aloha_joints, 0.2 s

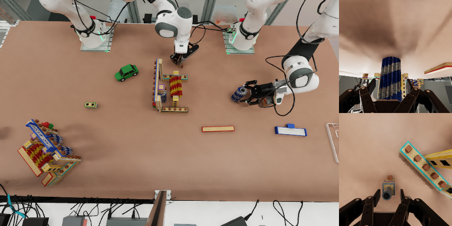R joints 53 36 22 -108 -20 139 42, 175 78 54, -1 -1 -100, 69 -73 0, 53. L joints 23 27 -5 -135 -62 113 -21, 424 442 64, -2 -87 -50, 100 -2 0, 80. Camera 839 24 935, -32 0 -95, -1 100 0
[0.393, 0.472, -0.093, -2.354, -1.085, 1.978, -0.368, 0.91, 0.917, 0.634, 0.390, -1.880, -0.350, 2.423, 0.737, 0.61]

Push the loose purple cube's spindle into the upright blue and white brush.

[0.393, 0.472, -0.093, -2.354, -1.085, 1.978, -0.368, 0.91, 0.933, 0.671, 0.375, -1.844, -0.368, 2.436, 0.744, 0.61]
